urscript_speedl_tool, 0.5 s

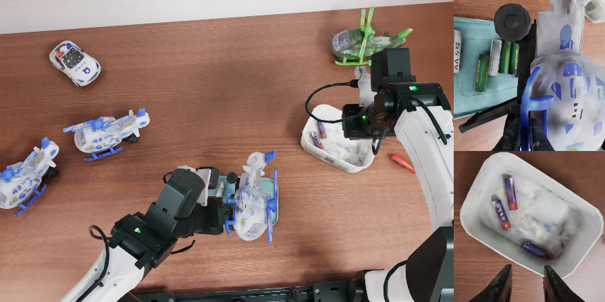R 273 743 307, -1 97 23, 100 0 3, 22. L -6 769 136, 59 75 29, 80 -58 -12, 6. Camera 900, 0 95 32, 100 0 0

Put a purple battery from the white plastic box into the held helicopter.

speedl(in_tool([0.029, -0.017, 0.076, 0.11, -0.05, -0.09]), a=5) # right
rq_move(195) # right
speedl(in_tool([0.018, 0.006, -0.004, 0.01, 0.14, 0.26]), a=5) # left
rq_move(255) # left
